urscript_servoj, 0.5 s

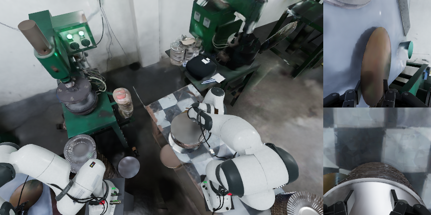R joints -17 -22 26 -158 21 135 56, 368 -291 149, -1 7 -100, -90 -43 -2, 65. L joints 59 42 63 -136 -83 89 73, -54 786 49, 76 22 -61, 59 16 79, 40. Camera -123 -8 1211, 51 -3 -86, -6 -100 0
servoj([-0.3014, -0.3895, 0.4599, -2.7506, 0.3657, 2.3618, 0.9859]) # right
rq_move(70) # right
servoj([1.0220, 0.7273, 1.1060, -2.3734, -1.4407, 1.5530, 1.2792]) # left
rq_move(141) # left

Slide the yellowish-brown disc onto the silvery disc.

servoj([-0.2980, -0.3568, 0.4607, -2.7806, 0.3671, 2.3928, 0.9554]) # right
rq_move(71) # right
servoj([1.0502, 0.6785, 1.2059, -2.4036, -1.2949, 1.5468, 1.3597]) # left
rq_move(140) # left
